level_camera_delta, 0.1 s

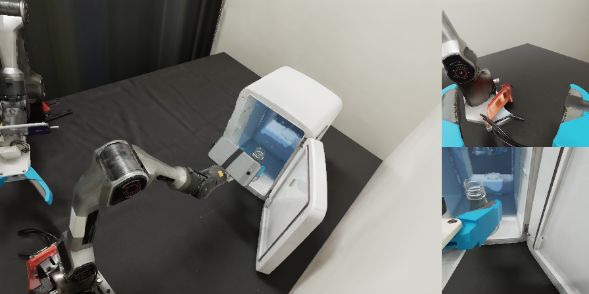R 296 706 685, 68 27 68, 71 0 -70, 80. L -318 711 389, 33 18 -93, -94 12 -31, 133. Camera 851, 18 69 70, 97 -26 0

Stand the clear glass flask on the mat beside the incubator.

R520505523500499500494 L500500500500500500500
